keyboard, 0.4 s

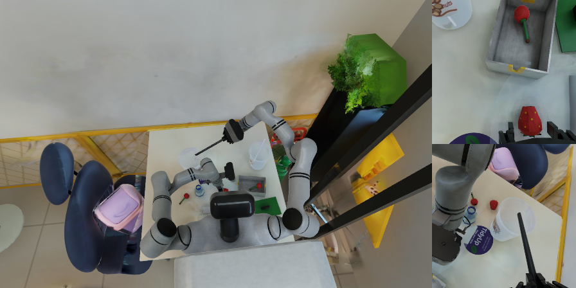R 21 977 627, -50 86 13, -46 -39 80, 10. L 5 1233 448, 20 98 3, 12 0 -99, 57. Camera 1277, -2 85 52, 100 2 0

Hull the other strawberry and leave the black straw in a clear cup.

R> x10 L> d1 f12 s1
